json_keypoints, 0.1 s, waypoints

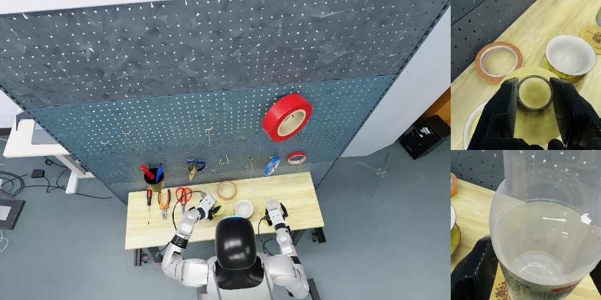R 291 -196 124, 95 7 -32, 18 -93 31, 63. L 306 67 156, 51 -65 -56, -78 -62 1, 28. Camera -92 25 1321, 51 -1 -86, -5 -100 -2
{"right": {"points": [177.6, -204.9, 162.1, 283.8, -157.3, 111.2, 298.5, -235.0, 137.3]}, "left": {"points": [245.2, 145.6, 223.3, 287.6, 52.6, 156.0, 325.1, 82.3, 155.6]}}

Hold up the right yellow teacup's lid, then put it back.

{"right": {"points": [173.5, -211.4, 140.0, 285.3, -177.5, 105.2, 290.4, -219.3, 106.4]}, "left": {"points": [245.6, 144.6, 224.5, 298.9, 60.7, 156.5, 314.5, 73.2, 156.2]}}
